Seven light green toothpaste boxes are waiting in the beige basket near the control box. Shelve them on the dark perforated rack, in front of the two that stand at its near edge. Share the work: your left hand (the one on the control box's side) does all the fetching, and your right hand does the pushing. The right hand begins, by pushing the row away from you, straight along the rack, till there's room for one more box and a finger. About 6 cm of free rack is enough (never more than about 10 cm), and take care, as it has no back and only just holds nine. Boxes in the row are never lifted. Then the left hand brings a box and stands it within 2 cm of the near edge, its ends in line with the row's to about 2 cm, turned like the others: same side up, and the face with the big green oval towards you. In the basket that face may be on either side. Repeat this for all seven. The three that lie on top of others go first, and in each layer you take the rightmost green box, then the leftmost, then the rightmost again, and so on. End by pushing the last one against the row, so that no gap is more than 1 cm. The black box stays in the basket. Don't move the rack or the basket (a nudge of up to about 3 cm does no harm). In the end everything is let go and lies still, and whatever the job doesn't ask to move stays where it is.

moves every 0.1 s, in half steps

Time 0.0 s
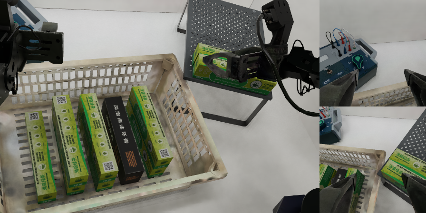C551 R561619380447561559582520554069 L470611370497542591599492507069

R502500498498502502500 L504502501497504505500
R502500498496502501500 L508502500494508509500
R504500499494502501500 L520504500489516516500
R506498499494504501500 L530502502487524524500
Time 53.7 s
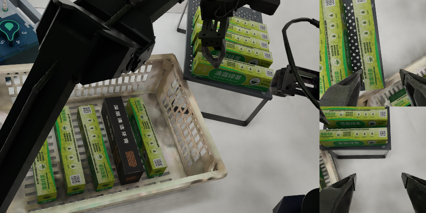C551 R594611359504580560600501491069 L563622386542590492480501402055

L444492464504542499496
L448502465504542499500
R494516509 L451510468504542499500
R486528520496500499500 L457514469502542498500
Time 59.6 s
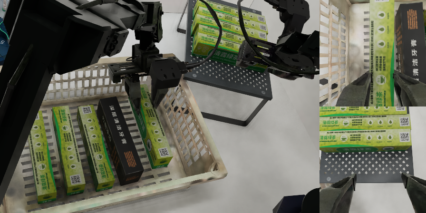C551 R587624383504583556600502491069 L532650366520590462406507468026

R531452386505498497500 L500366510505500497490
R526464403 L500398508
R521478425499500496500 L500426508505498497490
R516490442 L501448506507498497490
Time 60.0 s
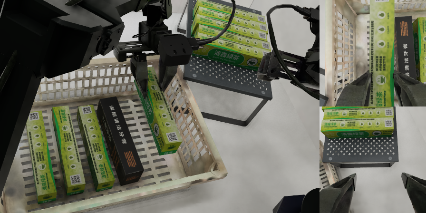C551 R591614369503580560600503491069 L532637366520590462405508469026

R512498453497498495500 L502456509507498497490
R510500463 L500460508507498497490
R507506475 L502466509
R507510477497500495500 L500470508
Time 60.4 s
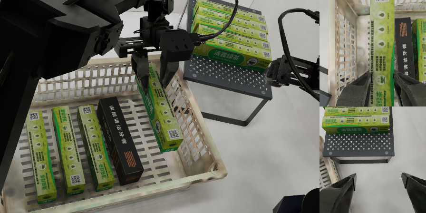C551 R592612364503580560600503491069 L532634366520590462405508469026

R506510479 L500474508
R505510476497498495500 L500474508
R504508478497498495500 L501474506
R506510479497498495500 L502474509
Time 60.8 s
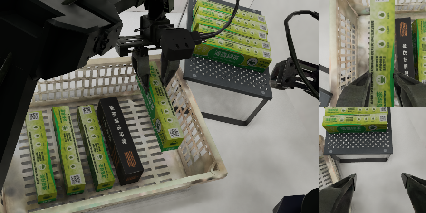C551 R593610362503579561600503491069 L532633366521590463405509469026

R504510480497498493500 L501480506
R503512484497498493500 L499490506
R502516488497498493500 L500496502
R502516492497498495500
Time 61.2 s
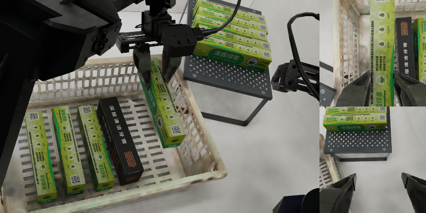C551 R593609360503579561600503491069 L532631367521591464406510468026

R501518494495498495500
R501516494495498495500
R503518495495498495500
R501514494497498495500
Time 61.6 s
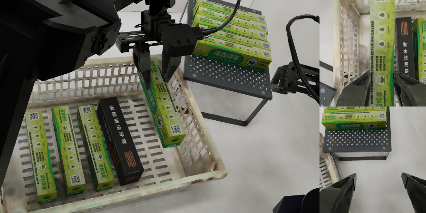C551 R594610360504579561600502491069 L532631367521591465406510468026

R501510496
R498504498
hold
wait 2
L505490503498494502490
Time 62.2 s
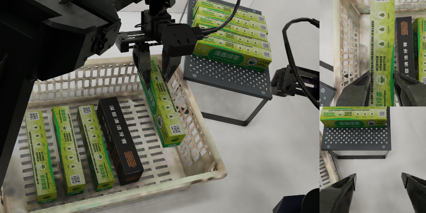C551 R594611359504580560600501492069 L532631367522591465406510468026

L511482506498486502490
L522466515500476500490
L531456519500468500490
L538452522500462500490
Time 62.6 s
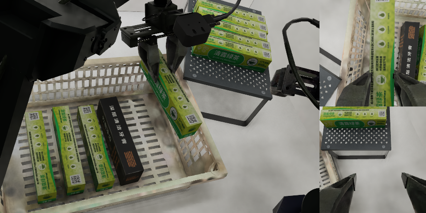C551 R594611359504580560600501492069 L534627369525591467411508454026

L542454523500462500490
L546460524502462498490
L552468523500462498490
L556478524500462498490
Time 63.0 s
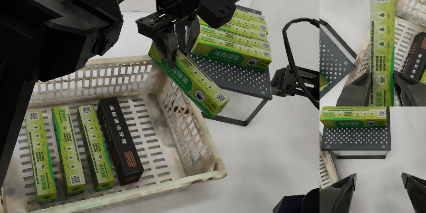C551 R594611359504580560600501492069 L541619374533591476429507430026

L556484524500462500490
L556498524500462500490
L556506526500462500490
L560510526500460500490
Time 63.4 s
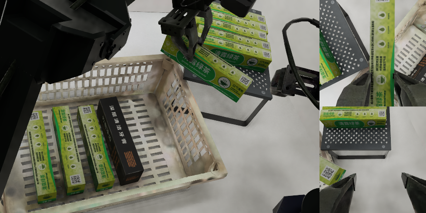C551 R594611359504580560600501492069 L548616379538591485451507413026

L560514528498460500490
L560516528498462500490
L560518528500462500490
L565526532502460500490
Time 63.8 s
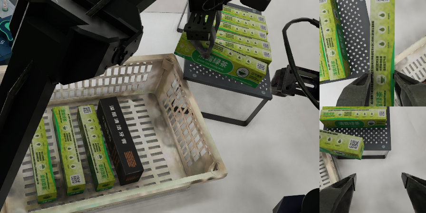C551 R594611359504580560600501492069 L556618384541591495476505403026

L575534532502462500490
L575546523500474500490
L566548516502486500490
L553542513502494500490
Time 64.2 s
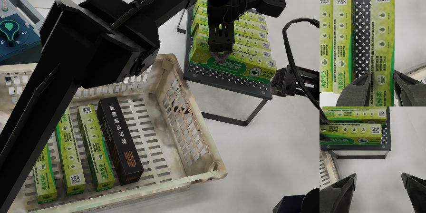C551 R594611359504580560600501492069 L566624388541591501493504400026

L543532511502496500490
L530532504
L520530502
L515524499
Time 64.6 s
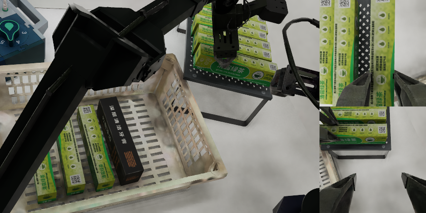C551 R594611359504580560600501492069 L570628390541591502495505400026

L511528496
L509530494
L511528494
L511528494
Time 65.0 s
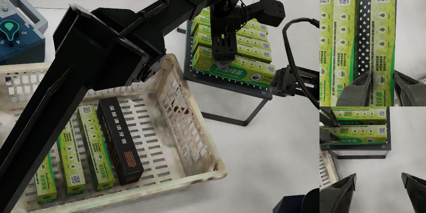C551 R594611359504580560600501492069 L570630390541591503495505400026

L509528494
L510526492
L510522492
L510520492
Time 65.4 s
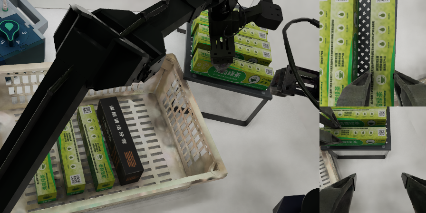C551 R594611359504580560600501492069 L570632390541591503495505400026

L509516494
L509514494
L511514494
L511512494
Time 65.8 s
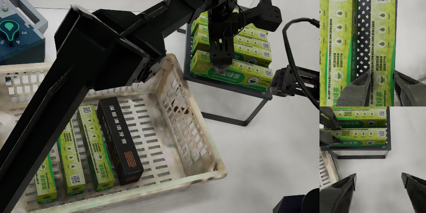C551 R594611359504580560600501492069 L570633390540591503495505400026

L509510494
L509506494
L507504495
L502502498
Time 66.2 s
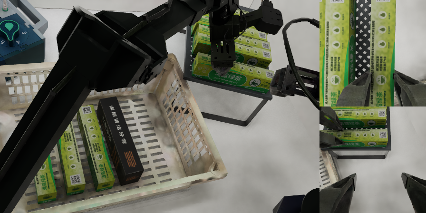C551 R594611359504580560600501492069 L571634389540591502494505400026

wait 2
L500502498500500500524
L502500498500500500524
L500502500500500500520
L498502502
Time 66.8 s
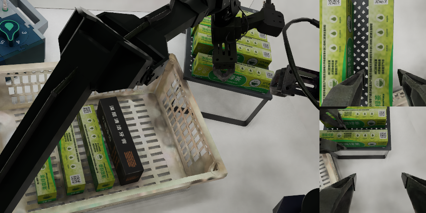C551 R594611359504580560600501492069 L572634389540591502493505400048

L495500505
L495500505
L493500505
R494516511498500500500 L495472503500500500505
R485532522496500499500 L496444501500500500505
R479550532494502501500 L493426507501500496505
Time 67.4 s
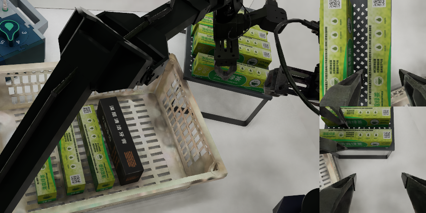C551 R591615361504581559600501493069 L572631388540592500492504400053

R476560540492502500500 L486424509500498490500
R476560540492502500500 L483422513499498485500
R475562542492502500500 L461442512499496484495
R475562544492502500500 L442468506500498482495
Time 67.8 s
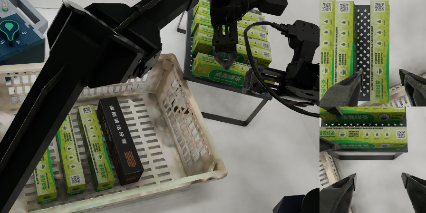C551 R586626368504584554600500492069 L568624389546589498492502400052

R472562545493502503500 L429490500498498481500
R481538533 L449494500498496487500
R481528543499500504500 L457496499498496487495
R480530557497502504500 L462498496499500485495
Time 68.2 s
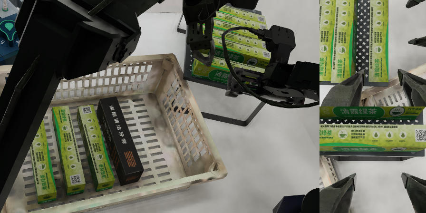C551 R583635372505586551600499493069 L559626389552586497494501400049

R482526560 L464498495499500485500
R490510567 L471502500498496491474
R497498575 L485504501499496496474
R503490576 L496524499500500498473
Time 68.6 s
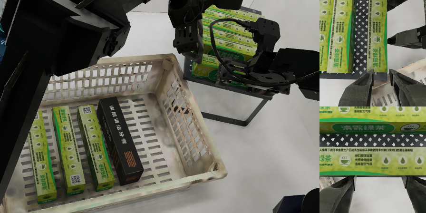C551 R581640382505587548600499492069 L555628389556583497494500400023

R504488570 L498542498500500498486
R503486547 L498560498500500498494
R503486527 L498574498
R502486513 L498570498
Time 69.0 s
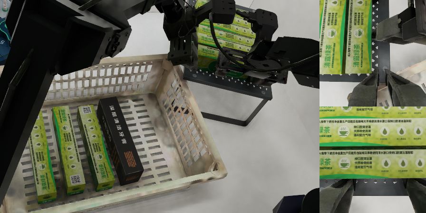C551 R581641390505587548600499492069 L555636389557582498493502400007

R502486511 L496562497
R502486511 L496540497
R503486517 L495528495
R502486521 L493530493495500505500
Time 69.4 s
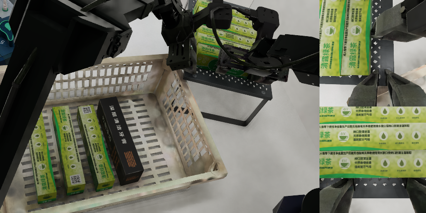C551 R582640391504587549600500491069 L556640390559581499494503400007

R501490525 L491528492495500505500
R500492529 L492530490495500505500
R502492531 L491530492493500505500
R501494523 L494530491495500505500
